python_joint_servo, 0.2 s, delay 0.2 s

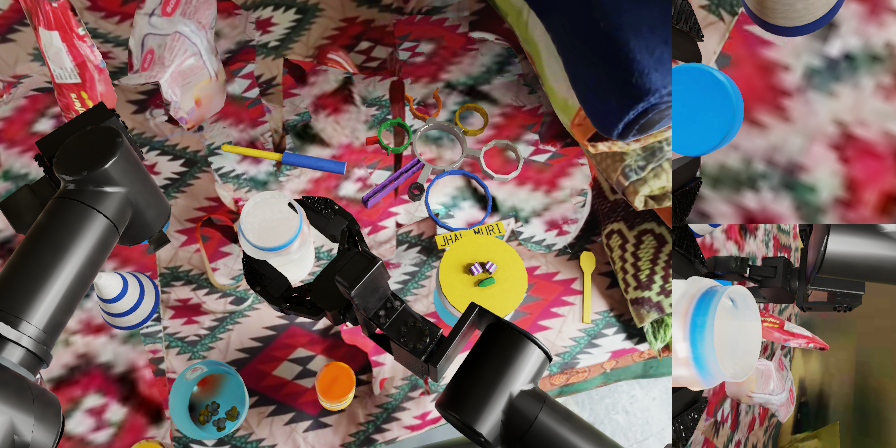R joints 5 -22 36 -110 -11 9 -5, 444 31 135, 81 56 -18, 57 -82 3, 74. L joints -58 16 -65 -50 161 -54 67, 546 214 5, -1 1 -100, 91 42 0, 77. Camera 158 6 865, 34 -8 -94, -23 -97 0
right.servo_j([0.083, -0.378, 0.628, -1.920, -0.188, 0.155, -0.092])
right.gripper.move(0.074)
left.servo_j([-1.013, 0.277, -1.137, -0.875, 2.818, -0.947, 1.176])
left.gripper.move(0.077)

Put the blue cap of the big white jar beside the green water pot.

right.servo_j([0.083, -0.367, 0.623, -1.872, -0.199, 0.100, -0.076])
right.gripper.move(0.033)
left.gripper.move(0.036)
